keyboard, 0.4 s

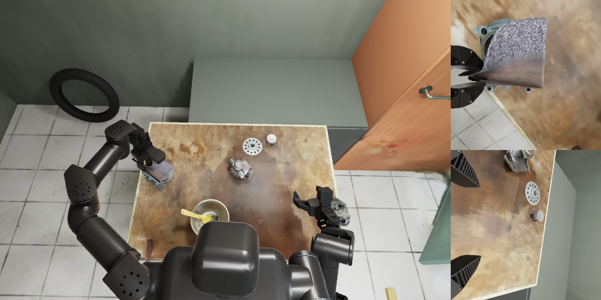R 351 1096 337, -19 58 79, 97 0 23, 94. L -366 1141 453, -10 97 -23, -58 -25 -78, 19. Camera 1242, 1 90 43, 100 -1 0

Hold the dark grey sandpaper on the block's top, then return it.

L> d33 r31 s8 x14
